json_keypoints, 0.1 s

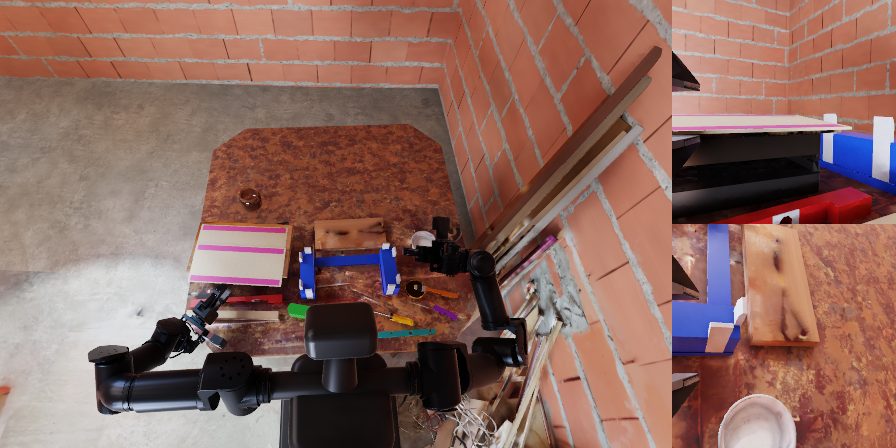R 442 -277 173, 49 35 -80, 5 -93 -38, 56. L 351 393 110, 82 -57 -2, -3 -1 -100, 34. Camera -90 4 1328, 49 -1 -87, -4 -100 -1
{"right": {"points": [383.2, -318.6, 268.3, 440.5, -241.3, 187.1, 444.3, -311.9, 158.4]}, "left": {"points": [252.7, 461.5, 112.4, 350.0, 392.3, 82.7, 351.8, 392.9, 137.0]}}

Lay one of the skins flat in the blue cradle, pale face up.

{"right": {"points": [383.5, -318.8, 268.3, 440.7, -241.5, 187.0, 444.5, -312.0, 158.4]}, "left": {"points": [253.7, 459.6, 109.5, 351.0, 390.9, 78.9, 352.8, 390.5, 132.6]}}
